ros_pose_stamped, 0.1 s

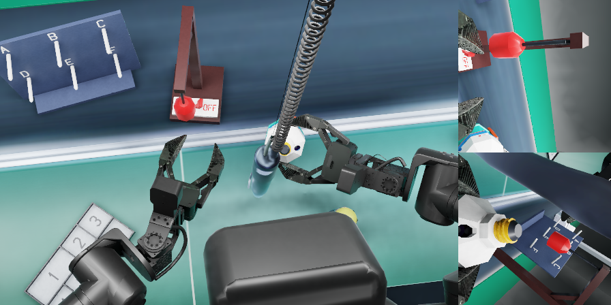R 399 -88 164, 50 82 -27, 79 -31 53, 80. L 394 73 225, 87 -38 -31, -39 -92 1, 60. Camera 69 50 1217, 29 -3 -96, -11 -99 0
right_pose: {position: {x: 0.3995, y: -0.0885, z: 0.1637}, orientation: {x: -0.555, y: -0.574, z: -0.588, w: 0.129}}
right_gripper: {position: 0.0798}
left_pose: {position: {x: 0.3940, y: 0.0727, z: 0.2251}, orientation: {x: 0.793, y: -0.159, z: 0.575, w: 0.123}}
left_gripper: {position: 0.0599}

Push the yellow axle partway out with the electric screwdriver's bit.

right_pose: {position: {x: 0.3700, y: -0.1088, z: 0.1679}, orientation: {x: -0.534, y: -0.588, z: -0.600, w: 0.097}}
right_gripper: {position: 0.0657}
left_pose: {position: {x: 0.3861, y: 0.0684, z: 0.2118}, orientation: {x: 0.782, y: -0.198, z: 0.572, w: 0.150}}
left_gripper: {position: 0.0603}
